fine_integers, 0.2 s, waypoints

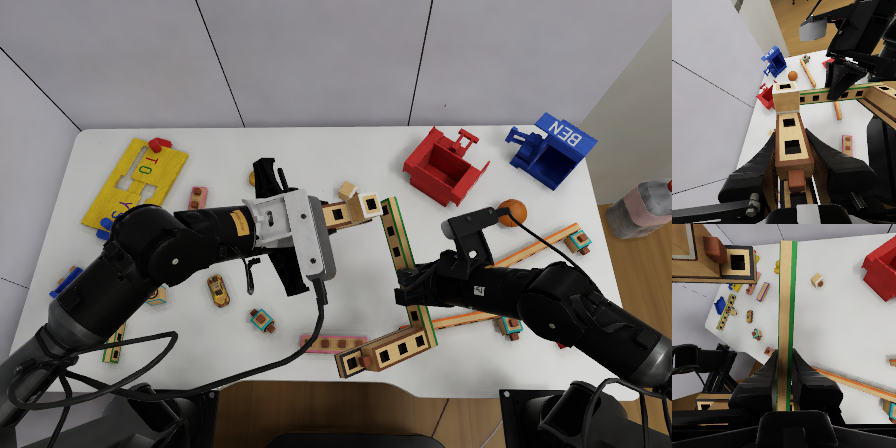R 195 -78 242, 35 57 -74, 37 -81 -45, 15. L 241 45 343, 40 -63 -66, -92 -26 -31, 31. Camera 12 8 854, 40 3 -92, 0 -100 -4
19549,-7759,24177,-24811,-3462,-6179,1541,24098,4540,34323,20130,-17503,11470,3108

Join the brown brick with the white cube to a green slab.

19352,-7315,25449,-24438,-3434,-6257,0,24146,4988,33258,20002,-17482,11492,0
